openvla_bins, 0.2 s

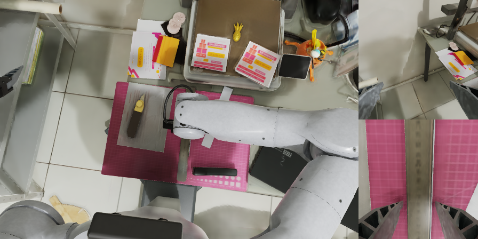R 23 38 940, 0 19 98, 99 11 -2, 39. L -411 -136 705, 39 -60 70, 87 48 -7, 83. Camera 947, 0 -19 -98

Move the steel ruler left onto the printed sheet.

128 127 128 128 128 128 81 128 128 128 128 128 128 255
